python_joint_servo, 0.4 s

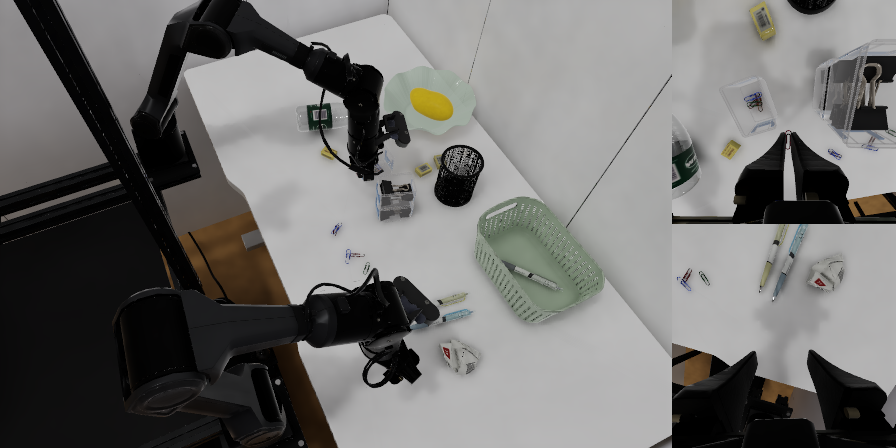R joints -4 72 -36 7 50 -25, 206 -296 108, 14 10 -99, 31 -95 -5, 64. L joints -36 119 -91 3 63 -21, 349 68 69, 4 0 -100, -28 -96 -2, 6. Camera 38 -514 883, 21 50 -84, 92 -40 -1
right.servo_j([-0.064, 1.254, -0.628, 0.120, 0.881, -0.438])
right.gripper.move(0.064)
left.servo_j([-0.621, 2.072, -1.580, 0.060, 1.098, -0.366])
left.gripper.move(0.006)

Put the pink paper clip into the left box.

left.servo_j([-0.487, 2.130, -1.714, 0.019, 1.156, -0.497])
left.gripper.move(0.001)
